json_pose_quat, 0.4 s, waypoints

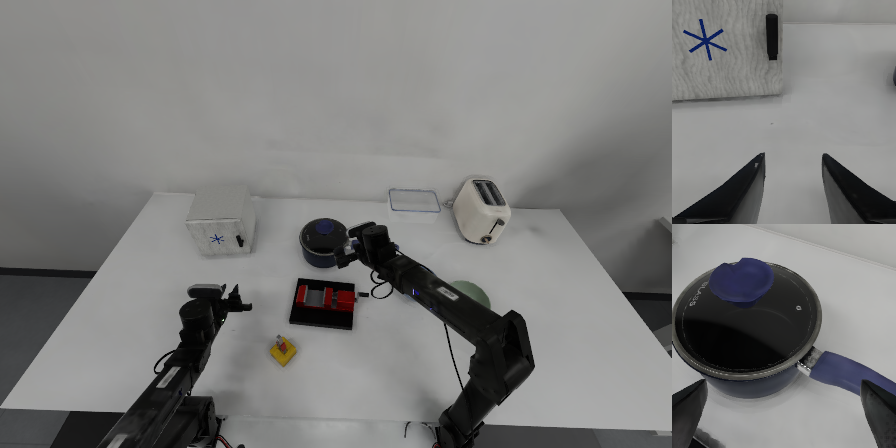R 447 -51 164, 75 35 -57, 44 -90 3, 88. L 315 299 110, 93 -1 -36, 0 -100 2, 33. Camera -80 8 824, 68 -1 -73, 3 -100 3
{"right": {"position": [0.447, -0.051, 0.164], "rotation": [0.093, -0.861, -0.207, -0.455], "gripper": 0.088}, "left": {"position": [0.315, 0.299, 0.110], "rotation": [0.008, 0.825, 0.005, 0.565], "gripper": 0.033}}

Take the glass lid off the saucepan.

{"right": {"position": [0.512, 0.021, 0.172], "rotation": [0.114, -0.875, -0.254, -0.397]}, "left": {"position": [0.441, 0.312, 0.147], "rotation": [-0.001, 0.889, 0.002, 0.459], "gripper": 0.032}}
